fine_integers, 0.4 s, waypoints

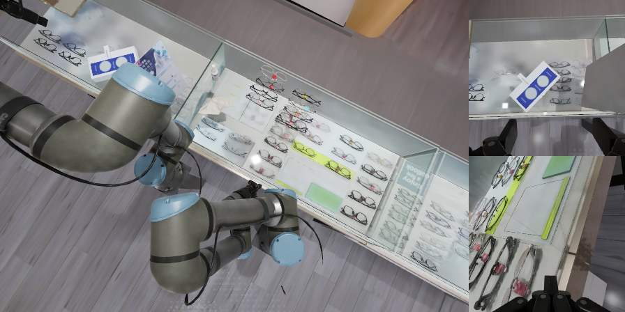R 169 -124 45, 64 -40 -65, -77 -34 -55, 2. L 232 710 656, 34 0 -94, 0 -100 0, 88. Camera 82 -25 1207, 14 8 -99, 49 -87 0
16901,-12433,4534,-21448,17448,-12635,167,23227,71036,65553,30945,65,5416,8758

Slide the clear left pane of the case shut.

17282,-14042,4554,-21431,17440,-12689,133,23230,71035,65562,30938,53,5397,8760
